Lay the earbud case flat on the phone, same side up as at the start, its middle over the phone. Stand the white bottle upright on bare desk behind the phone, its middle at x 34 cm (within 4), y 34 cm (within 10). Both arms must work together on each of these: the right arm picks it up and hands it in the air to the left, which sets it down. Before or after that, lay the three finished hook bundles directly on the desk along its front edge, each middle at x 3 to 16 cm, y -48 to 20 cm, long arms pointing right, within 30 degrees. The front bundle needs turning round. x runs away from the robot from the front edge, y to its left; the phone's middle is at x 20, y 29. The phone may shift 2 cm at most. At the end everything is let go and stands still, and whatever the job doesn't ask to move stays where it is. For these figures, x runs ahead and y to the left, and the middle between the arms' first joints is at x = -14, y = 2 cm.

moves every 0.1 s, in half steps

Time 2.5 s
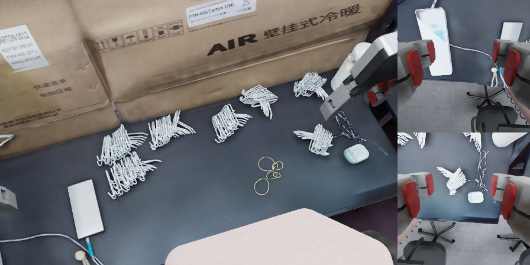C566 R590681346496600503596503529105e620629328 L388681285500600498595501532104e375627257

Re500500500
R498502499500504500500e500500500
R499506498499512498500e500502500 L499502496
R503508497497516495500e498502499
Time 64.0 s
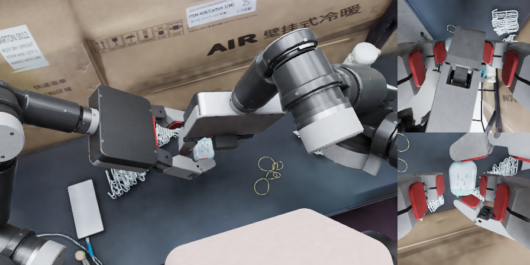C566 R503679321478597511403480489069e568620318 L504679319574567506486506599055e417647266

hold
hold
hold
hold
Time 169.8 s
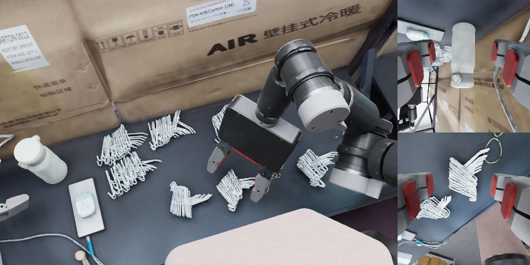C566 R523706309488598484581500441106e578646314 L389700306562554557432500574106e372659215

hold
hold
hold
hold
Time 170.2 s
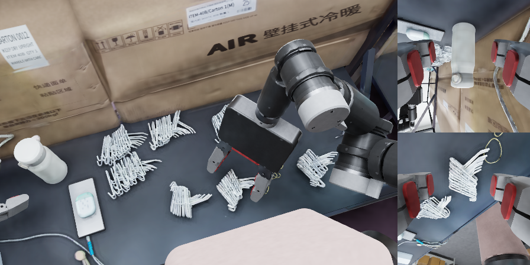C566 R523706309488598484581500441106e578646314 L389700306562554557432500574106e372659215

hold
hold
hold
hold
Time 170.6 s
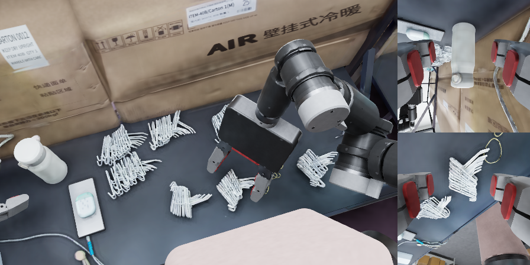C566 R523706309488598484581500441106e578646314 L389700306562554557432500574106e372659215

done
